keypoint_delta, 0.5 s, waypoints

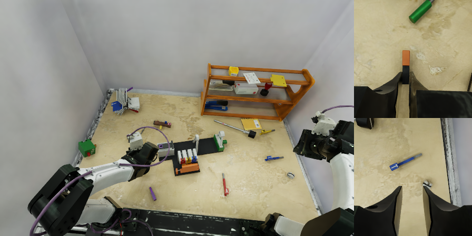R 521 630 334, 17 75 64, 97 0 -25, 31. L -182 786 365, -35 63 69, 91 7 41, 9. Camera 819, 1 79 62, 100 -2 0

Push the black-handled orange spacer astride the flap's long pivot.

R500500500495500501504500499 L505488510491486508509490514
